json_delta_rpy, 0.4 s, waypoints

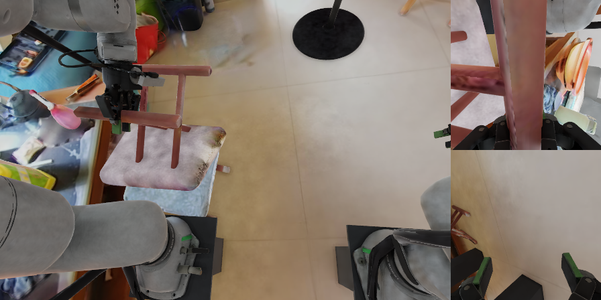R 403 -586 239, 6 68 -73, -10 -72 -69, 91. L 272 393 626, -78 13 -61, -60 13 79, 30. Camera 4 -5 1130, 37 20 -91, 8 -98 -18

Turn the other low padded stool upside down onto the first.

{"right": {"position": {"x": 0.1, "y": -0.1, "z": 0.1}, "rotation": {"roll": -0.1, "pitch": 0.0, "yaw": 0.0}}, "left": {"position": {"x": -37.9, "y": 4.0, "z": -29.0}, "rotation": {"roll": -0.5, "pitch": -6.3, "yaw": 0.3}, "grip": 0.00}}
